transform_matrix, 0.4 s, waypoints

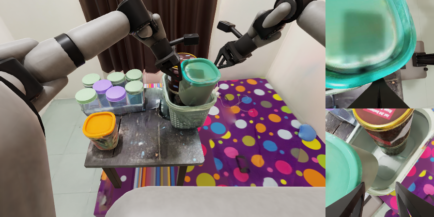R 577 -137 311, 29 49 -82, 66 -72 -21, 40. L 510 10 304, -18 -51 -84, -98 6 18, 0. Base. Camera 63 58 619, 70 1 -72, 1 -100 -1
right matrix: 0.697 0.658 0.285 0.577 0.483 -0.725 0.491 -0.137 0.530 -0.205 -0.823 0.311; gripper: 0.040
left matrix: 0.038 -0.982 -0.183 0.510 -0.856 0.062 -0.514 0.010 0.516 0.176 -0.838 0.304; gripper: 0.000
base: 0.000 0.000 0.000

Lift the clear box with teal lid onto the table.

right matrix: 0.695 0.665 0.274 0.535 0.494 -0.719 0.490 -0.126 0.523 -0.205 -0.827 0.307; gripper: 0.042
left matrix: 0.039 -0.981 -0.192 0.461 -0.858 0.066 -0.509 0.018 0.512 0.185 -0.839 0.300
base: 0.000 0.000 0.001
